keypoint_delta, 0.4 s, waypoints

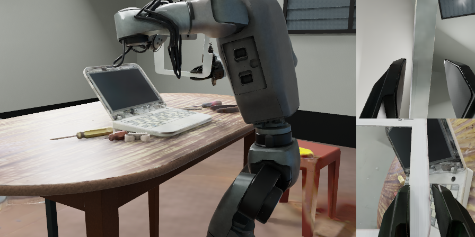R 51 121 1247, -94 19 -30, -1 83 55, 20. L 14 -77 1111, 50 -47 73, 0 84 54, 36. Camera 253, 0 21 98, 100 0 0

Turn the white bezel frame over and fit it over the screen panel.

R500500500500517511500484489 L499497502500502502501495496
